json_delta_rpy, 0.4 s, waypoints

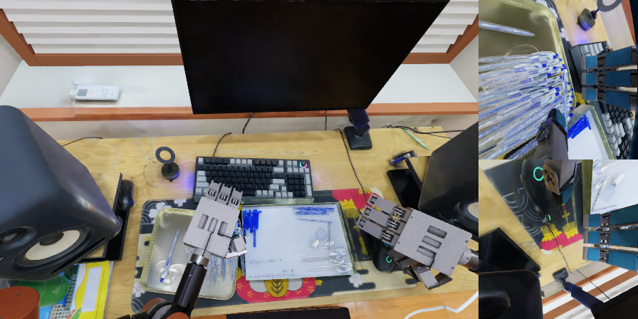R 422 -169 85, 41 -22 -88, -83 -50 -26, 41, tips -99 -61 139, -103 -117 138, -76 -133 134, -50 -148 131. L 470 244 39, 11 7 -99, 98 17 12, 51, tips -101 61 138, -106 126 140, -79 142 138, -49 152 132. Camera 303 252 722, 49 -6 -87, -4 -100 5

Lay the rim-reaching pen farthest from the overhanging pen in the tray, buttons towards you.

{"right": {"position": {"x": 0.0, "y": 0.0, "z": -0.2}, "rotation": {"roll": 0.0, "pitch": 0.0, "yaw": 0.1}, "grip": 0.30, "thumb": {"thumb_x": 0.1, "thumb_y": -0.2, "thumb_z": -0.1}, "index": {"index_x": 0.3, "index_y": 0.4, "index_z": -0.2}, "middle": {"middle_x": 0.0, "middle_y": 0.1, "middle_z": 0.0}}, "left": {"position": {"x": 10.6, "y": -0.9, "z": -1.4}, "grip": 0.37, "thumb": {"thumb_x": -0.1, "thumb_y": -0.6, "thumb_z": 0.3}, "index": {"index_x": 0.2, "index_y": -0.4, "index_z": -0.1}, "middle": {"middle_x": 0.3, "middle_y": -0.5, "middle_z": -0.2}, "ring": {"ring_x": 0.2, "ring_y": -0.3, "ring_z": -0.1}}}
